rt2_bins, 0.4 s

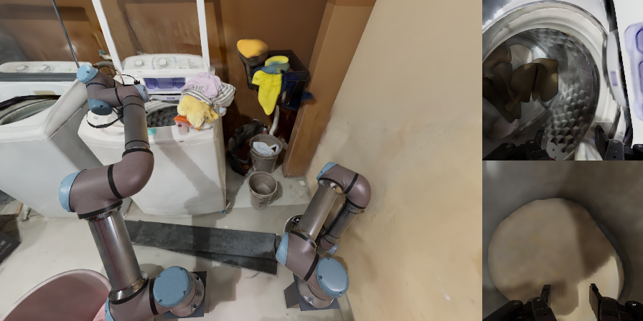R 353 -416 85, -5 -2 -100, -27 96 0, 49. L 811 534 881, 53 -34 -78, 72 -31 62, 62. Camera -122 58 1420, 68 -4 -73, -5 -100 1

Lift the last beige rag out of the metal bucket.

0 128 128 120 128 128 128 108 110 129 178 115 115 137 72
